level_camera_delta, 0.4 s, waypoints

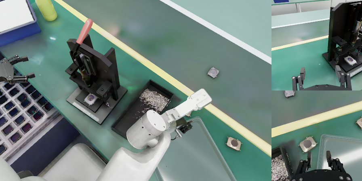R 171 634 211, 58 73 37, 53 0 -85, 35. L -366 533 356, 83 25 50, 52 -1 -86, 71. Camera 697, 0 89 45, 100 0 0

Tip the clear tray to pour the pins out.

R499500490500510499498
